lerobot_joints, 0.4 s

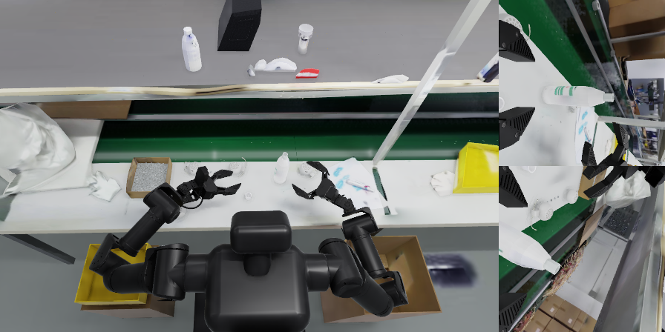R joints 20 -39 -10 -113 -15 -13 40, 464 -207 191, 67 73 -13, 70 -56 45, 108. L joints -10 55 -21 -126 45 32 -21, 444 62 162, 47 -78 -40, -86 -51 -1, 63. Camera -160 42 1263, 52 -3 -85, -3 -100 2
{"right_j1.pos": 20.3, "right_j2.pos": -39.4, "right_j3.pos": -9.5, "right_j4.pos": -113.1, "right_j5.pos": -15.3, "right_j6.pos": -12.6, "right_j7.pos": 39.5, "right_grip.pos": 100, "left_j1.pos": -10.0, "left_j2.pos": 54.9, "left_j3.pos": -20.6, "left_j4.pos": -126.1, "left_j5.pos": 45.2, "left_j6.pos": 32.0, "left_j7.pos": -21.0, "left_grip.pos": 58}

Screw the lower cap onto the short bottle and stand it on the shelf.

{"right_j1.pos": 15.7, "right_j2.pos": -39.5, "right_j3.pos": -6.4, "right_j4.pos": -109.7, "right_j5.pos": -25.6, "right_j6.pos": -1.4, "right_j7.pos": 42.6, "right_grip.pos": 100, "left_j1.pos": -7.2, "left_j2.pos": 51.4, "left_j3.pos": -27.0, "left_j4.pos": -121.8, "left_j5.pos": 37.3, "left_j6.pos": 26.5, "left_j7.pos": -21.1, "left_grip.pos": 58}
